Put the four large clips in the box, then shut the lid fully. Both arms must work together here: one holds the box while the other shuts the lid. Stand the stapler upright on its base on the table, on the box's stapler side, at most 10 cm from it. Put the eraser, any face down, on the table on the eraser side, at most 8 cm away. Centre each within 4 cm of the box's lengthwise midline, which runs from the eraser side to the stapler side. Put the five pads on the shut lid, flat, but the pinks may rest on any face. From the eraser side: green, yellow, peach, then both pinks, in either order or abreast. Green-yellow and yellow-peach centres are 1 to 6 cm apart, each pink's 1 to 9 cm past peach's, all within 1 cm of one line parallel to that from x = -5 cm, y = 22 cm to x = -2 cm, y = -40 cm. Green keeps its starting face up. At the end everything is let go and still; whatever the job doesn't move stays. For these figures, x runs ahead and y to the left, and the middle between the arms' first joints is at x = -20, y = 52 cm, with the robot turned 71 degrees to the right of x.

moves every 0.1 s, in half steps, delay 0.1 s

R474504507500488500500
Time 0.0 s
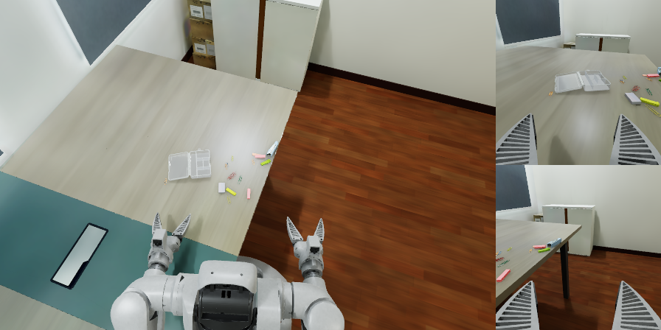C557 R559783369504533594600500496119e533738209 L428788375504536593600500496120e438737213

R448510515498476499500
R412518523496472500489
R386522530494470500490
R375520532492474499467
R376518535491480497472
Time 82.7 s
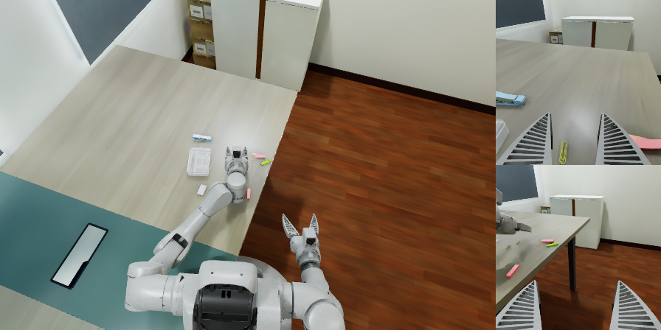C557 R554784373498540592600500502111e562742211 L497796458498548588600503501066e431769336

L627518428496500494500
L599508445
L579506455
L541502475
L516502491e518502485
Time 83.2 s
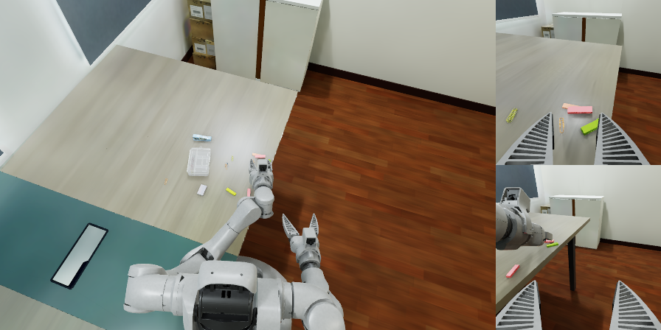C557 R554784373498540592600500502111e562742211 L519798446499550587600501501066e451773327

Le508502490
L501506498
L498504499
L498504499
L498502499
L498502499
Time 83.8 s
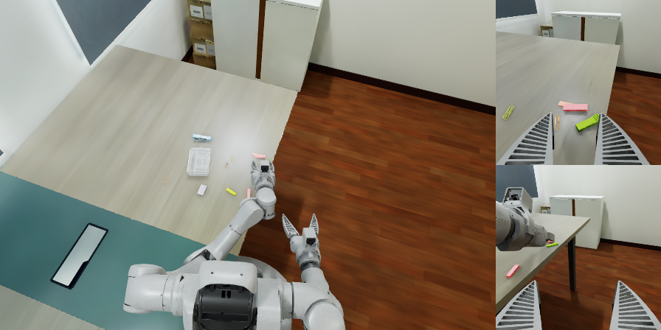C557 R554784373498540592600500502111e562742211 L519798446499550587600500501066e453773326

hold
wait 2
L498506523500500500496
L497512542500500500495
L497514561500498500500
L498514568e522470534
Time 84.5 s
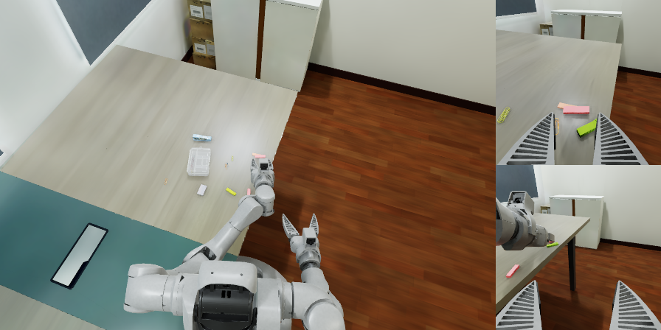C557 R554784373498540592600500502111e562742211 L518802453499551586600500501061e453771328

L501514554502498501500e521476525
L509520533
L504514518
L501508509
L501504503500498500495
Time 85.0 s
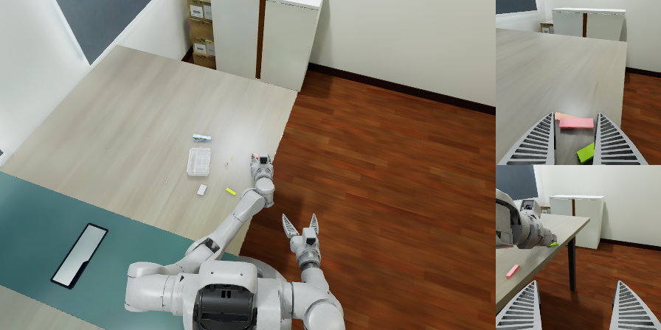C557 R554784373498540592600500502111e562742211 L518806461498550586600500502061e455767333

L501500503500498500495
L502498501501500498493
L502498501501500498493
L500500500500500500493
L500500500500500500493
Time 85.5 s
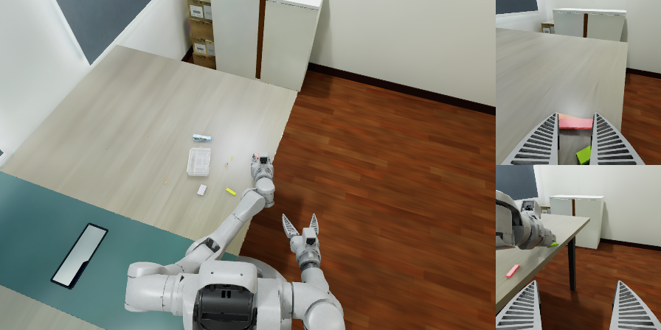C557 R554784373498540592600500502111e562742211 L518806461498550586600500503049e455767333

L500500500500500500493
L500500500500500500495
L501500498500500500507
hold
hold
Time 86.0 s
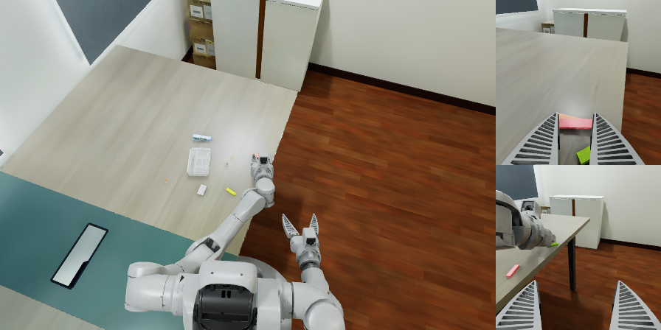C557 R554784373498540592600500502111e562742211 L518806461497550586600500503049e455767333

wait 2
L502490501
L502480501
L465466502
L428456505500502500500
L388464507499504502500
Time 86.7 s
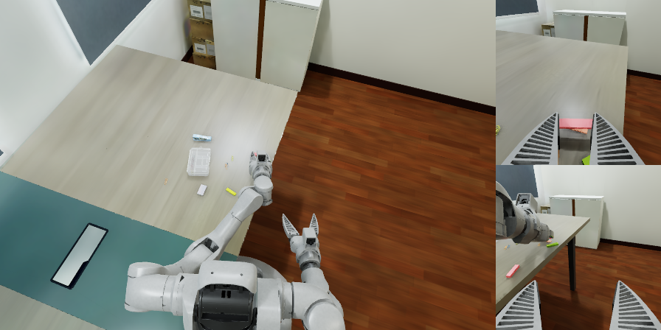C557 R554784373498540592600500502111e562742211 L512800461498550587600500502049e450769332

L371470507500506500500
L359476505501506503500e421530471
L360482503501506503500e425524472
L363488502499506502500
L364488505
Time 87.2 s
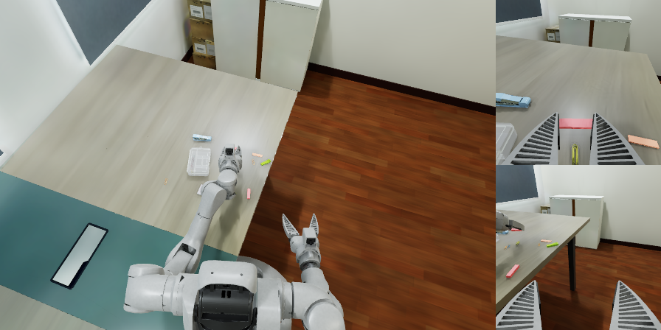C557 R554784373498540592600500502111e562742211 L478793463503550587600499497049e431775327

L368490506499504504500
L378494506499504502500
L405504503
L431512502
L468520501e459492489
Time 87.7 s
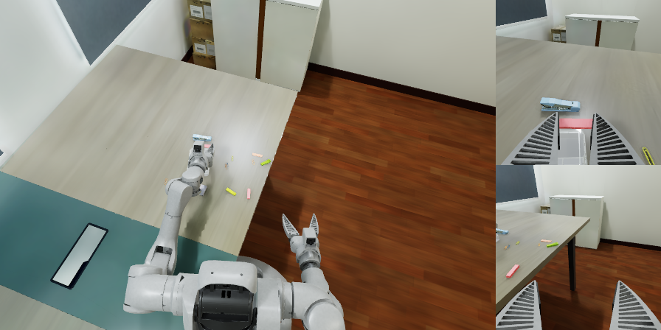C557 R554784373498540592600500502111e562742211 L452792465505550586600500494049e413774323

L487522500e471494491
L494528500
L498528499
L500518500499502502514
L497508501499500502513
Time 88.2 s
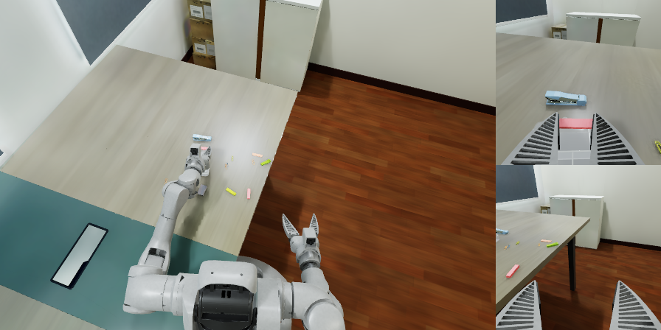C557 R554784373498540592600500502111e562742211 L451797465505550586600500494054e409774321

L496502500500500500508
hold
hold
L497498503
L497498503
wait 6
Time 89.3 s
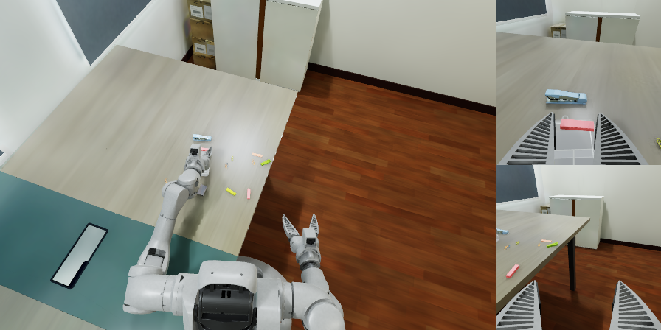C557 R554784373498540592600500502111e562742211 L450797465506550586600500494061e407773321

L500488500
L500476500
L523472472500514500500
L548476445500526500500
L552496430499542502506
L553508426499554502506e384446461
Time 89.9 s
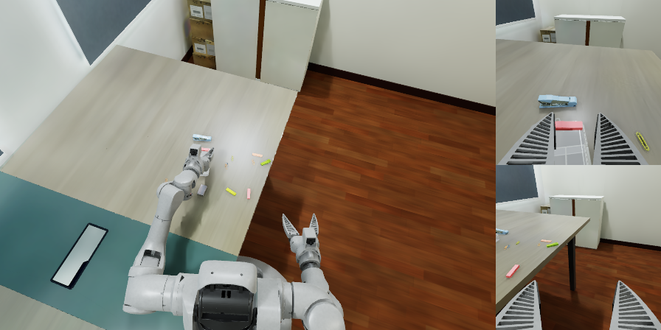C557 R554784373498540592600500502111e562742211 L458791457521549584597499476063e400769319

L536512432499554504500
L529514438499554504500
L531516441499554502500
L530518443499554504500
L526516448500554504500
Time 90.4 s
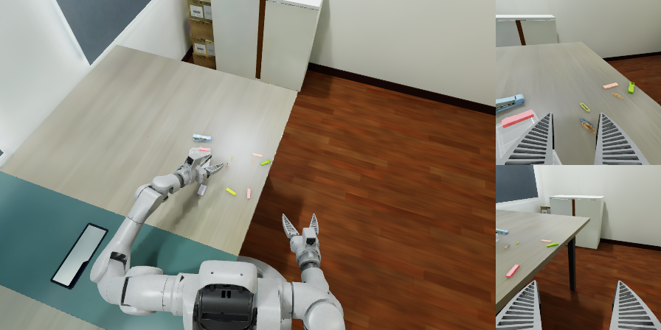C557 R554784373498540592600500502111e562742211 L470794440560550563573499431066e379753315

L526508454501552503500
L528506455502552501500
L529502455502554501500
L532500454502554501500
L538494455504552500500
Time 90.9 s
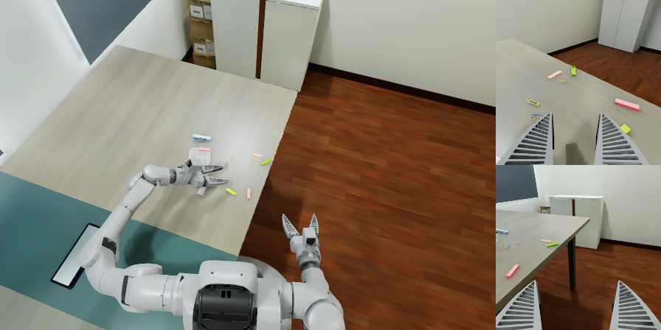C557 R554784373498540592600500502111e562742211 L479798425582551525530499405066e377742325

L547492449503550497500
L551494442503548499500
L549496450503532499500
L545494455501518498500
L526502469500508500500e498488506
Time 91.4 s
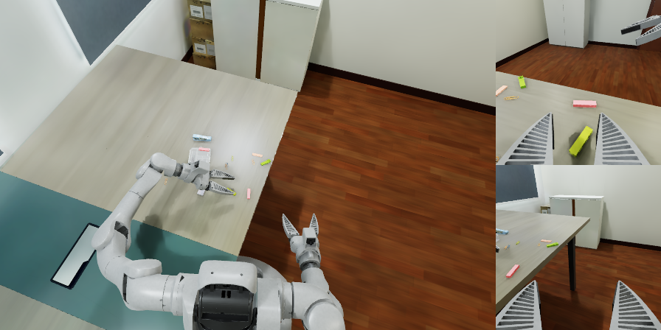C557 R554784373498540592600500502111e562742211 L489798411586550497496501400066e383741336

L511504487e494486504
L499494502
L503496497
L506498496
L506498496
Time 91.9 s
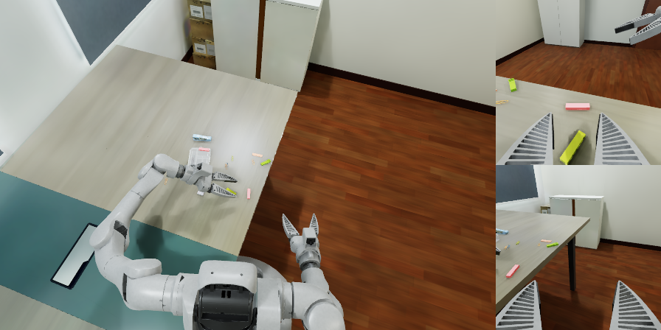C557 R554784373498540592600500502111e562742211 L490798410586551496495501400066e382739336

L504500495
L503500497
hold
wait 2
L522508499
L541514498
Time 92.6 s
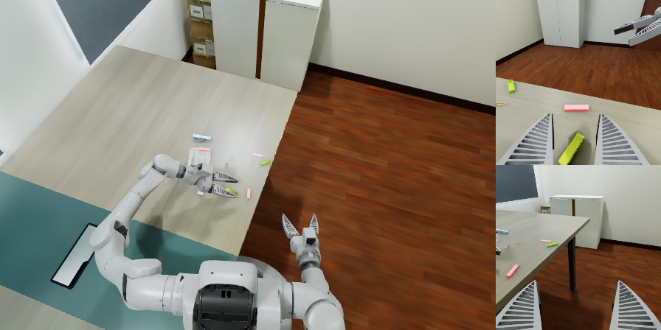C557 R554784373498540592600500502111e562742211 L492799410586550496495500400066e383740337

L559518496
L565520498
L552522498500498500500e519504518
L536522501e512500513
L513514505
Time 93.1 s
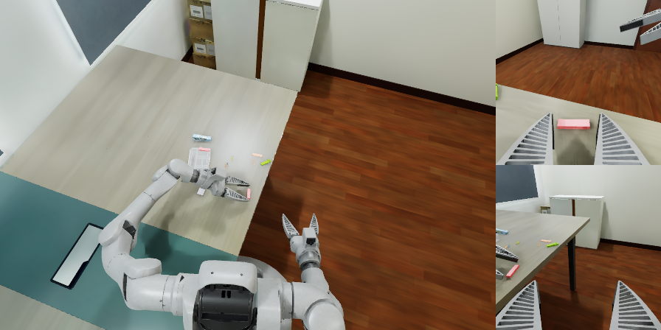C557 R554784373498540592600500502111e562742211 L505805408586550497496499400066e388743340

L504512506
L499510504502500501495
L499506502502500501495
L499504502502500501493
L497502501502500501493
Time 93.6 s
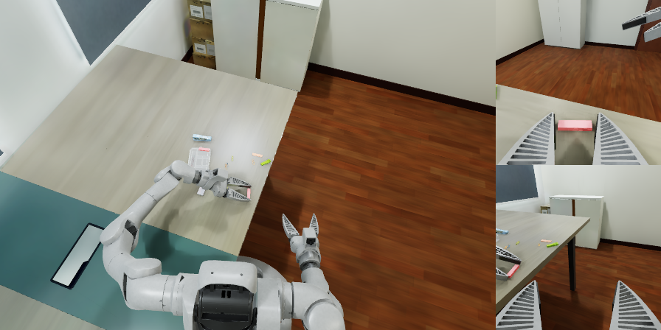C557 R554784373498540592600500502111e562742211 L506806409587550497496500400058e388743340

L497502501502500501493
L497502503502500501493
L499500504500500500493
L499500504500500500493
L499500504500500500495
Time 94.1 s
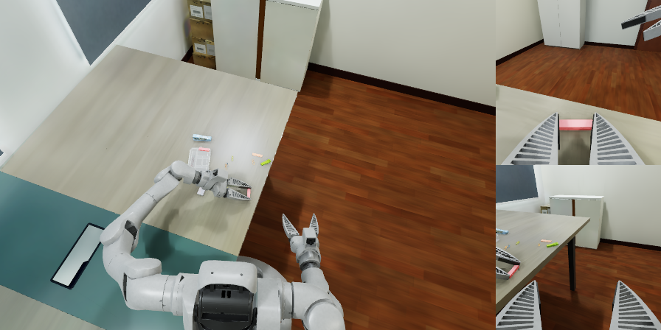C557 R554784373498540592600500502111e562742211 L506806408587550497496500400048e388743340

L499500504500500500495
L499500502499500502507
hold
hold
hold
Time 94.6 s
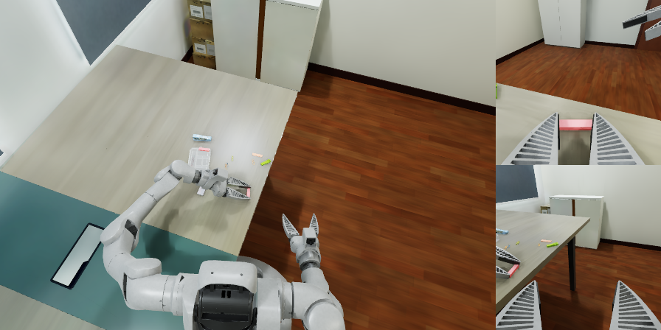C557 R554784373498540592600500502111e562742211 L505806409586550497496500400048e388743340

hold
L501490498
L501482498
L472466524501488498500
L444454552501474498500
L425468564497456501500
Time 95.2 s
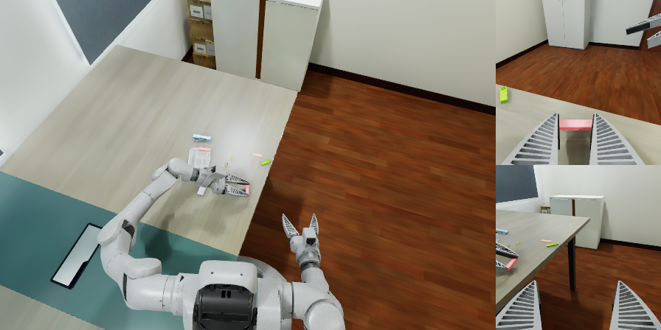C557 R554784373498540592600500502111e562742211 L501800415587550505505501400048e384741336

L418480565497444501500
L420496554497442501500
L426504545496442500500
L431506541494442500500
L437508538495444502500
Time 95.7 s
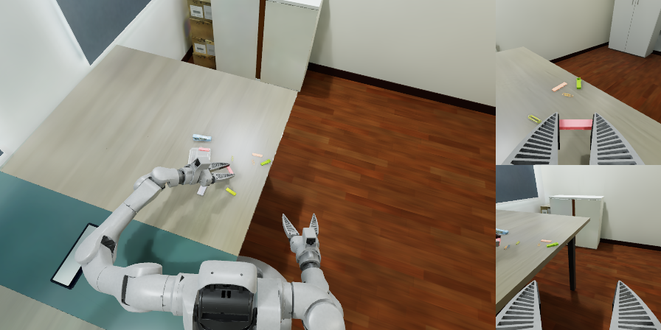C557 R554784373498540592600500502111e562742211 L481792434572549550556502417049e375741322

L439508537496444500500
L442502540496444499500
L443504545496442499500e545584487
L440498552497442497500e566594501
L443498556496450494500
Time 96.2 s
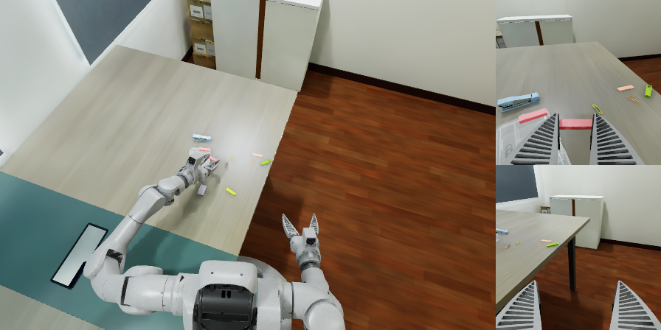C557 R554784373498540592600500502111e562742211 L461792449534550580591503459049e379753317

L438496562498454495500
L447498555500470496500
L466506541500488496500
L476514525
L490520509
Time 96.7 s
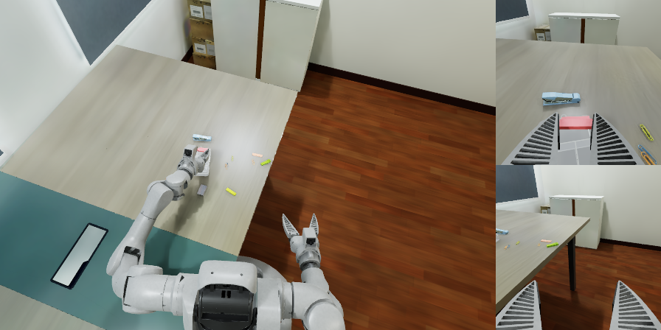C557 R554784373498540592600500502111e562742211 L449793461517550585598500481049e389762320

L500526500
L499528497
L499518497500500500514
L499510497500500500513
L499506497499500502508
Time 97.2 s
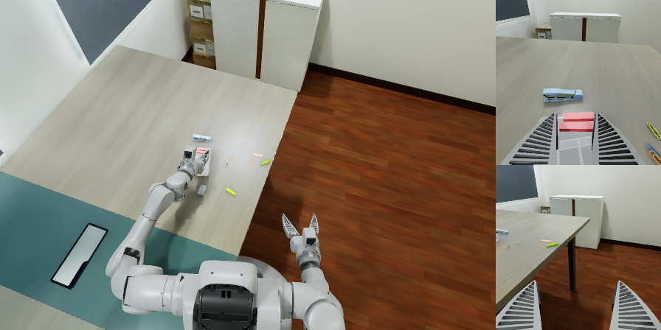C557 R554784373498540592600500502111e562742211 L449797461517550585598500481060e388762319

L498504499
hold
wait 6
R492504527498496499500 L500488500
R484508554498492499500 L500476500
R474508593499478497494 L483460489501504498500
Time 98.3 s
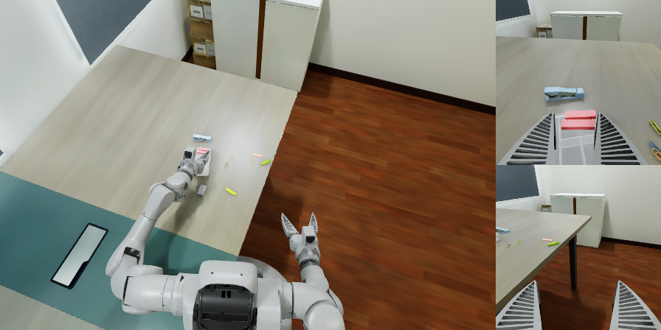C557 R552786378496542591600501504111e567750220 L448796460515551585598502481061e386760318

R469510617496466499494 L463454478501508496500
R467506629495454496477 L432476460501514498500
R468502631496448494481e625546702 L414496444500520500500
R475502629496446492472 L406508442499520502500
R477504626495446492480 L412514444499518502500
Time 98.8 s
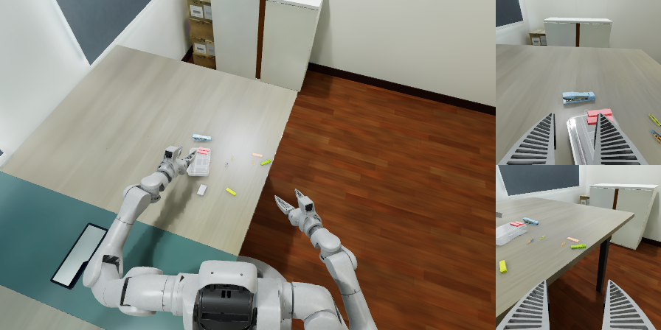C557 R541793406460548578590503544072e587768260 L431787452528548583595500468061e374751306

R480498627497446490471 L423516454499512502500e468460432
R487490625502450490480 L440514461497506501500
R512476594505472491492 L470510476
R510466598507478494486 L493508491
R492488567501478496486
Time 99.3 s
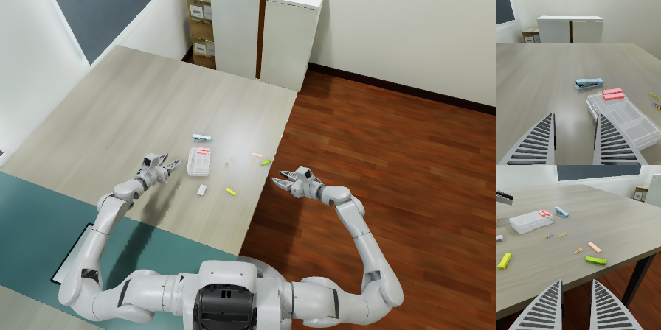C557 R534799427436555554566503575034e600759299 L419789445532549581593500463061e368743295

R495472594504476495494
R489484570503478497500
R485470592505480498500
R474494604501472496500
R472482605504480500500
